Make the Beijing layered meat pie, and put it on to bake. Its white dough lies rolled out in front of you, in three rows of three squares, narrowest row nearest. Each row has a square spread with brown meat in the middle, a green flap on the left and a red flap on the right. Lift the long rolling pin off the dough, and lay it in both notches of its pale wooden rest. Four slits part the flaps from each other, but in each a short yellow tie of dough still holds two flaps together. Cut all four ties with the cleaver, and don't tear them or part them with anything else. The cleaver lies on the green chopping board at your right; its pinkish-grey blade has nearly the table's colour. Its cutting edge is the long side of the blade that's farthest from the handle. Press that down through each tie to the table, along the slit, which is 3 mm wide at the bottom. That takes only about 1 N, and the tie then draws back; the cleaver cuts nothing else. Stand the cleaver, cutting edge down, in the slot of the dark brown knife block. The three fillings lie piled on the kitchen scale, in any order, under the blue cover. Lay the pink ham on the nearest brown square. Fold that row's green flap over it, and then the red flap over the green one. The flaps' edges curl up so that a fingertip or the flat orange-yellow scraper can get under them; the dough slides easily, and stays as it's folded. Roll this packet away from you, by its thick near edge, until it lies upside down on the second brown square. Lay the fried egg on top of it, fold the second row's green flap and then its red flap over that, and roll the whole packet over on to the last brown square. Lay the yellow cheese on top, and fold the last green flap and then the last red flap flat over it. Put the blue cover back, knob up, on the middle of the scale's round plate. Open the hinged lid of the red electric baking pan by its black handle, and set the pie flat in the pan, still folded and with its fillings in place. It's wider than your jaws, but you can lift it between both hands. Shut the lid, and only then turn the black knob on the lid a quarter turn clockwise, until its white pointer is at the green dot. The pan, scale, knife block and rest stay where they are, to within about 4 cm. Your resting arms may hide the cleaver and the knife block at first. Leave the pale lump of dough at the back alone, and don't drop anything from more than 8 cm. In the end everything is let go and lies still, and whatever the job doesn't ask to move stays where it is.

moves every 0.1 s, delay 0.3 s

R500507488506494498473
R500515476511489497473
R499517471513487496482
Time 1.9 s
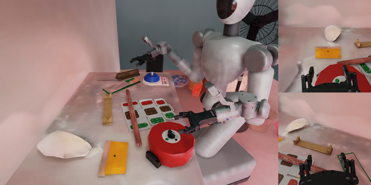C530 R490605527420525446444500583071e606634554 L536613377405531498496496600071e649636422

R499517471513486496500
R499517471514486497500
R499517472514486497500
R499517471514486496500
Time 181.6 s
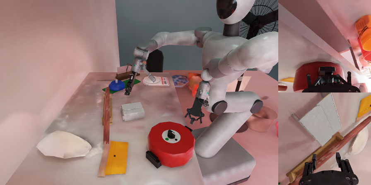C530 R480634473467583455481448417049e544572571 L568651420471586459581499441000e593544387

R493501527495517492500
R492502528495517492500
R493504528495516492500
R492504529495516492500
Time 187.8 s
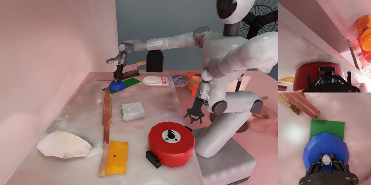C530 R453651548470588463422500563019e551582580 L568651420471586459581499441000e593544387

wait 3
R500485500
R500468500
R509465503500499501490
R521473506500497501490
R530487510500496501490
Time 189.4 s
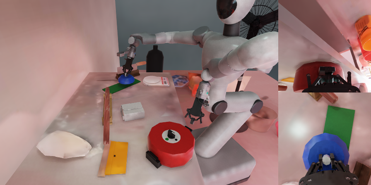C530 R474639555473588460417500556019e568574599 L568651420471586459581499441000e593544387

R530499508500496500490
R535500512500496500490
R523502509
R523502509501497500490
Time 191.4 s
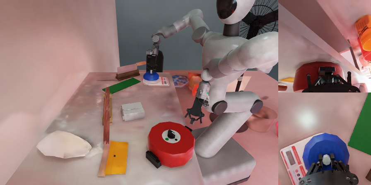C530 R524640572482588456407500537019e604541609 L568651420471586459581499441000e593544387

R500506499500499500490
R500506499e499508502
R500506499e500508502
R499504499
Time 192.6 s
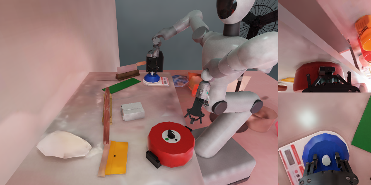C530 R526645572483588456407500536044e604543609 L568651420471586459581499441000e593544387

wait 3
R501486504 L497510496
R502471508499499500500 L494519492
R500469509 L496522491
R492482492500497502460 L497519491
R485492475499494503460 L496518491
R486497471498494503468 L497515493e504516491
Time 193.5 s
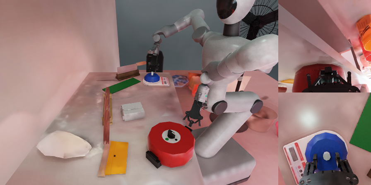C530 R527638573484588455406501535045e606541609 L566656419470586459580500440000e592547386

R486499472498495503488 L498508495e506513491
R485501469498494503500 L499504496
R484502466498493503500 L496501496
R489501477499496502500 L497501497
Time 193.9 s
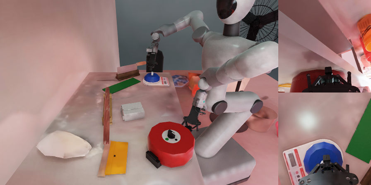C530 R522634566483587453404497529000e604543610 L564661415470586458580499440000e592552385

R488501477498496502500 L498496498
R485502471498495503500 L499491498e508498493
R483502466498494503500 L499488498e509496493
R488501477499496502500 L499493498
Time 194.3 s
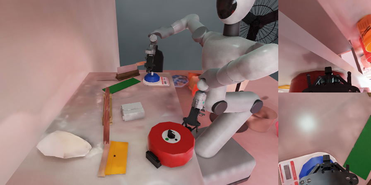C530 R516635555484585450403494522000e598549610 L563662415471586459580499440000e594553383

R488501477498496502500 L497488498
R485502472498495503500 L496481497
R484502466498494503500 L495477497
R489500477498496502500 L495483497
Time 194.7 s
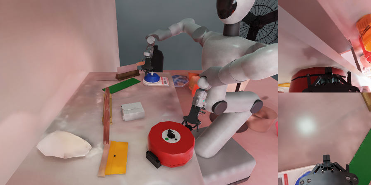C530 R511636544484583447402491515000e591556610 L563659414471586459580498440000e596551382

R489500477498496502500 L494481496
R485502472499495503500 L492475495
R483501465498494503500 L491471494
R489500477498496501500 L492479495e511480500
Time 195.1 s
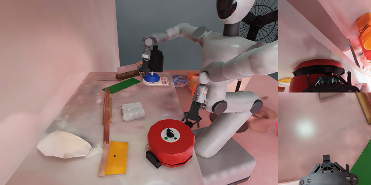C530 R506637534485582444401487509000e584563608 L563652414471587459580498440000e599546380

R488500477498496502500 L490478494e512478501
R484502472498495503500 L488472492
R484501465497494503500 L486468491
R489500476498496502500 L488478493
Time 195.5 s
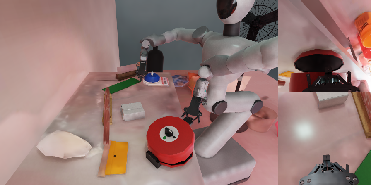C530 R500638523486580442401484502000e576571604 L561643412472587459580498441000e604540379

R490501476499496501500 L487478492
R486502472499495502500 L486474490e517482501
R484502465498494503500 L484470488e519479502
R489501477498496502500 L487479490
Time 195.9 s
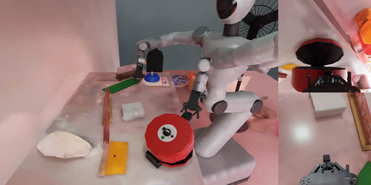C530 R495638512487578439402480495000e568578598 L558633410471587459580498440000e610534379

R490501477498495502500 L487481490
R486502472498494502500 L485478487
R485502465498494502500 L481473485
R489501477499497502500 L487482490e509489504
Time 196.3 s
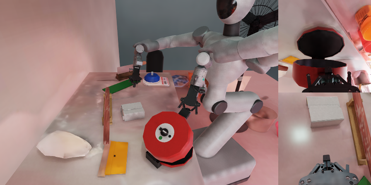C530 R490639502488577437404476489000e561582591 L553625406471586459580498440000e615529379

R489501477499496502500 L486483489e507489505
R485502472498494503500 L482480485
R485502465498494503500 L479477483
R490501477499497501500 L486485489
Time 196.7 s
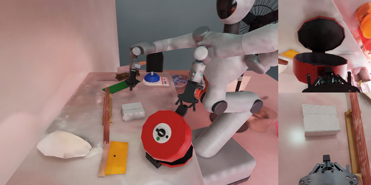C530 R484640491490575435405473483000e554586582 L548617402471587459580499440000e619526379

R497500490 L484485487
R499500499 L479482482
L478481481
L477484481
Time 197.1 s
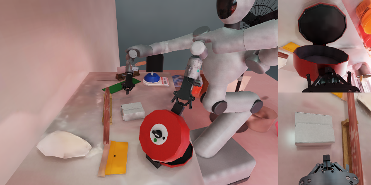C530 R480641481492574433408469477000e549587573 L542610396471586459580498440000e620524380

L475485479
L478488482
L478491482
L474492480
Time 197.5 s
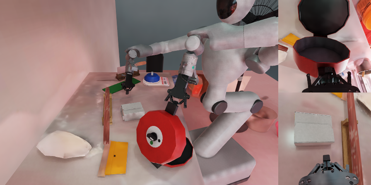C530 R479641481492574433407470477000e549587573 L533603389471586459580499440000e619524381

L477494481
L477496481
L474497478
L480499483
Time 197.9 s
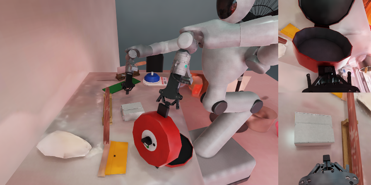C530 R479641481492574433407470477000e549587573 L524599381471586459580499441000e615524382

L480501483
L478502482
L484502486
L488503489
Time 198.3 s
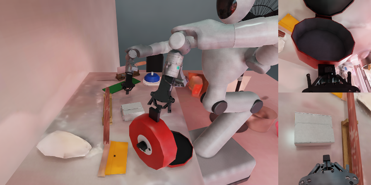C530 R479641481492574433407470477000e549587573 L515598373470586459580499441000e610526384

L487504489
L491503492
L497502497e498507497
Re499495501 Le500505496
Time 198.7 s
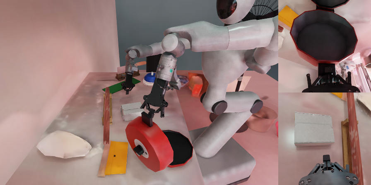C530 R479641481492573433407470477000e549587573 L508599368470586459580499441000e605528385

Re499495501 L504500503
R498500502 L508498505
R499500502 L508495505
L506496504
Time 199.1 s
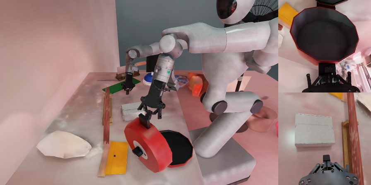C530 R480641480493573432407470477000e549587573 L506599367470586458580499441000e603530385

L505497503
L505497503
L505497503
L505497503
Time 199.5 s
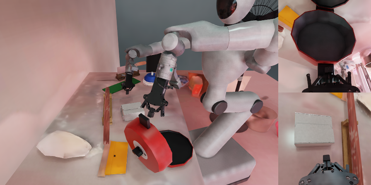C530 R480640481493573433407470477000e549586573 L509598369471586458580499441000e605529385

L504497502
L502498501
hold
hold
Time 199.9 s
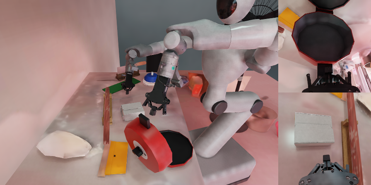C530 R479640481492573433407470477000e549586573 L511597370471586458580499440000e607528384

hold
L512501510505498500500
L523502521510496501500
L524500522510495501500
L511508525512494500540
L498515529515494500540
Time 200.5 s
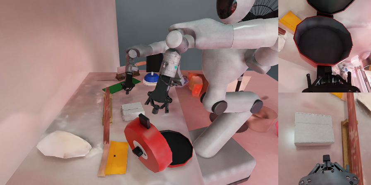C530 R479641481492573433407470477000e549586573 L514597374471588462582502442000e609528383

L496513518510496500540e495499503
L493514517509496500529e492500505
L488517522511494500516
L490517518509495500507
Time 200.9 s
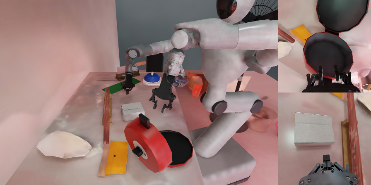C530 R479641481492573433407470477000e549586573 L518600384473594477586512451034e611529381

L490517519510495500500
L487520524514494500500
L490517519510496500500
L490518519510495500500
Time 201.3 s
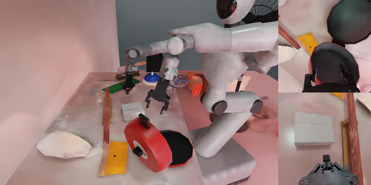C530 R479641481493573433407470477000e549586573 L514606392474596489589520460056e607531382

L487520525513494500500
L491518519510496500500
L491517520510496500500
L487519525513494500500e488514503
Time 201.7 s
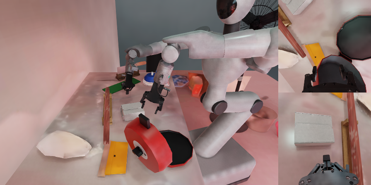C530 R479641481493573433407470477000e549586573 L509613401473596504592526471056e603535382

L490518519510495500500
L491518518510495500500
L488520524514494500500
L491518519510496499500
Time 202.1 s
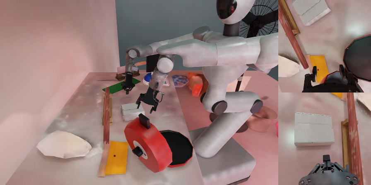C530 R479641481493573433407470477000e549586573 L505619410472594517594531483056e599541383

L491518520510495499500
L487519525513494500500
L491519519510496500500
L491518519510496500500
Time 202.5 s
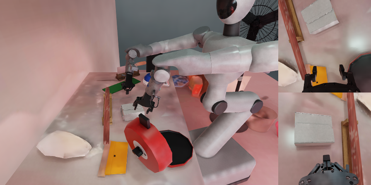C530 R479641481493573433407470477000e549586573 L500625418470591530594533495056e596547383

L490516522512495500500
L492518521510495499500
L495511511506497500500e497517501
L496509509505498500500e498516500
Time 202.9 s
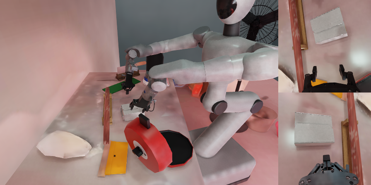C530 R479641481493573433407470477000e549586573 L496632426467584542594533508056e593554384

L495509509506497500500
L496510510505498500500
L497508509504499500500
L497506508504499500500
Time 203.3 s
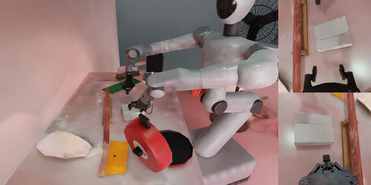C530 R479641481493573433407470477000e549586573 L493636432464580549593532515056e591561384

L497505507503498500500
L497505506503499500500
L498506506503499500500
L498506506
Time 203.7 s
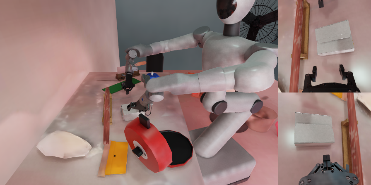C530 R479641481493573433407470477000e549586573 L491638435463577552593531520056e590564385

L499504505502499499500
L499502503
L500503501
L501502502
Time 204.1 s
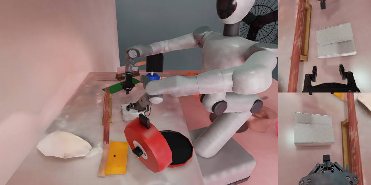C530 R479641481493573433407470477000e549586573 L490639437462575554593531522056e590566386

L501502501
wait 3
R501514495 L500516502
R502529491 L500530503
R505534490 L502536504500499500500
R504533491 L501534505
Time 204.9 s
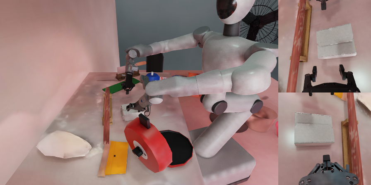C530 R479641481492573432407469478000e549587573 L490641437462575555593530523056e589567386

R503531491 L501531506
R504525493 L500525506
R504517491 L499518508
R503512489 L498513511
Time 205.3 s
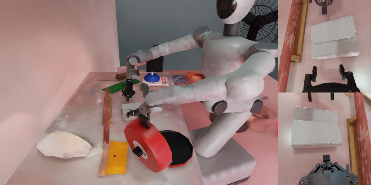C530 R480654477492573433408469478000e549591569 L490653438461574555592531524056e587573389

R503507491 L499508509
R502503492 L499504508
R502501491 L498501508
R503500490 L498501509e499506503
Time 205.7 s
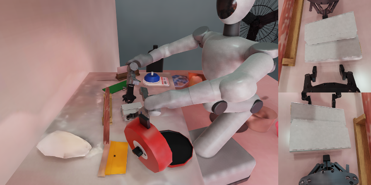C530 R481660474492573433407470478000e549594566 L489660442461574555592530524056e586577392

R502500494 L499501506e500506502
R502499494 L499500507
R503499491 L499500509
R504499489 L499500511
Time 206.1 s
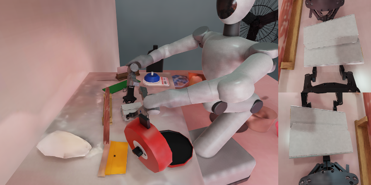C530 R482661472492574433407470478000e548594565 L488660444461575554592531524056e585578393

R505498487 L499499514
R506498485499497500500 L499499516
R507497486498497500500e501506494 L500498516
R509496486498497500500e501506495 L501498516
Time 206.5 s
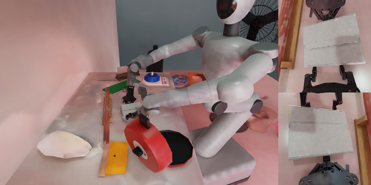C530 R481662472491574434407470479000e548595564 L488661444461575553592530525057e585579394

R509496486497497499500 L502498516
R509496486498497499500 L502498516
R509496486498497499500 L502498516
R509496486498497500500 L502498516
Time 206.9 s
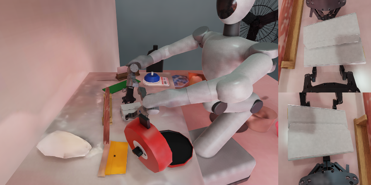C530 R480662471490575434407469479000e548596564 L487661443460576552592531525057e584579394

R509496486498497500500 L502498516
R509496486498497499500 L502498516
R510496486497497499500 L502498516
R511486484497497499500 L504487514
R512476482497497499500 L505477512
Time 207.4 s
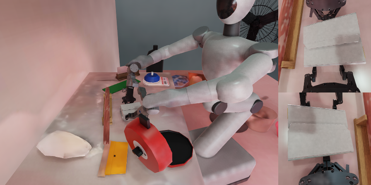C530 R480662471490575434407469478000e548595564 L487661443460576552592531526057e585578394

R511467480497497500500 L504469510502503501500
R509464480497497501500 L502466510503502501500
R510465479497497501500 L504467509503502501500
R512467478496498500500 L505468507503502502500
R517472471496497500500 L510474500503503502500
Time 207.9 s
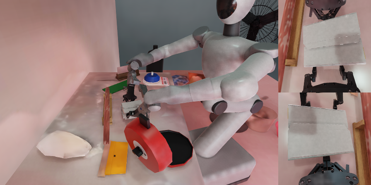C530 R482656470491576435407471478000e548594565 L489655442461577551592530525057e586575391

R521477465497497500500 L514479494503503501500
R525483459497497501500 L518486488503503501500e520500481
R528487457497497501500 L520490485502503501500e522503480
R524490465497497500500 L517493493503502501500
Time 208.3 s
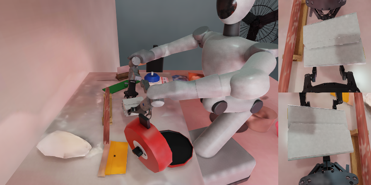C530 R485648465491575435407470479000e547592565 L492647437461576551592530526057e591570385

R524491465497496500500e500510484 L517494493503503501500
R526491462498497500500e500512481 L519493490503503501500
R525489464497497500500 L517494491502503501500
R524489464496497500500 L517493491502503501500
